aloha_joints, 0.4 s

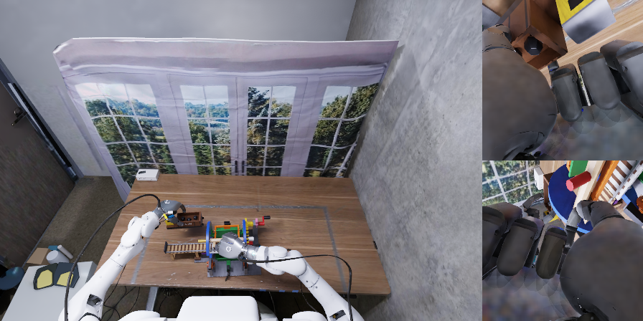R joints -52 -44 -16 -144 -76 42 20, 389 33 251, 72 13 -69, -26 -86 -43, 0, tips -62 -159 218, -63 -163 221, -35 -148 128, -15 -150 123, 1 -156 117. L joints 47 67 14 -116 20 12 -33, 558 265 189, -1 -14 -99, 100 10 -2, 53, tips -63 139 222, -63 205 222, -27 155 120, -5 155 118, 13 161 109. Camera -129 -55 1312, 70 1 -71, 1 -100 -1
[0.824, 1.162, 0.239, -2.022, 0.355, 0.212, -0.584, 0.56, -0.063, 0.139, 0.222, -0.063, 0.205, 0.222, -0.027, 0.155, 0.120, -0.005, 0.155, 0.118, 0.013, 0.161, 0.109, -0.915, -0.762, -0.274, -2.514, -1.329, 0.735, 0.355, 0.00, -0.062, -0.159, 0.218, -0.063, -0.163, 0.221, -0.035, -0.148, 0.128, -0.015, -0.150, 0.123, 0.001, -0.156, 0.117]

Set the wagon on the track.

[1.270, 1.235, -0.163, -2.193, 0.300, 0.203, -0.532, 0.11, -0.063, 0.139, 0.222, -0.063, 0.205, 0.222, -0.027, 0.155, 0.120, -0.005, 0.155, 0.118, 0.013, 0.161, 0.109, -0.915, -0.762, -0.274, -2.514, -1.329, 0.735, 0.355, 0.00, -0.062, -0.159, 0.218, -0.063, -0.162, 0.221, -0.035, -0.148, 0.128, -0.015, -0.150, 0.123, 0.001, -0.156, 0.117]
